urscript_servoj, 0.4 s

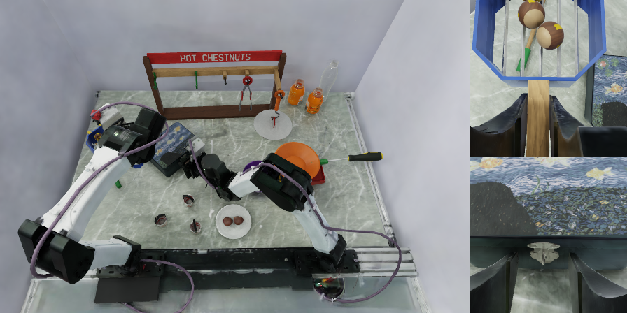R joints 54 132 67 52 8 3, 360 159 50, 68 70 -21, 71 -70 -1, 40. L joints -24 73 73 -69 -53 -62, 274 313 248, 53 64 -56, 77 -64 -1, 16. Camera -175 17 953, 52 -4 -85, -2 -100 3
servoj([0.9493, 2.2959, 1.1767, 0.9039, 0.1466, 0.0477]) # right
rq_move(141) # right
servoj([-0.4179, 1.2764, 1.2763, -1.2025, -0.9221, -1.0891]) # left
rq_move(209) # left

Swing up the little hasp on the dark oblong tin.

servoj([0.9492, 2.2974, 1.1790, 0.9037, 0.1470, 0.0470]) # right
rq_move(255) # right
rq_move(253) # left
